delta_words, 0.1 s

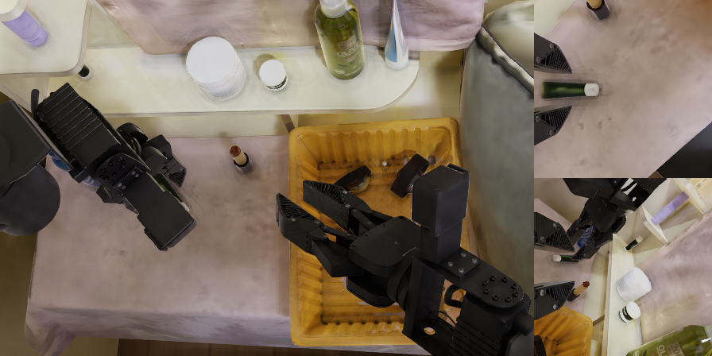R -108 707 201, -73 34 59, 67 54 51, 35. L -312 816 256, -4 100 6, -76 1 -65, 39. Camera 866, -19 93 30, 98 20 0

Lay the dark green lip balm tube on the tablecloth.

R right 0 open 1 L down 14 tipnear 2 tipright 2 close 3
